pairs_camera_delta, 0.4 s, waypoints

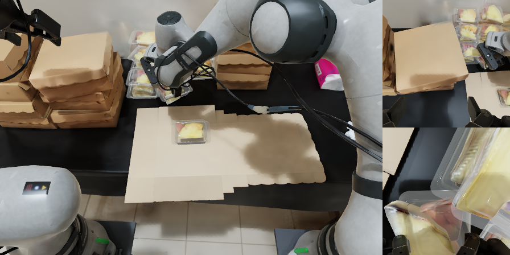R -82 -152 985, -6 44 89, -44 -82 37, 65. L -339 -190 539, 4 11 99, 100 3 -4, 89. Camera 724, -3 -59 -81

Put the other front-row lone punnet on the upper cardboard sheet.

R: position x=+7 y=+7 z=-5 rotation rx=+0.0 ry=+0.7 rz=+0.1 grip=+12
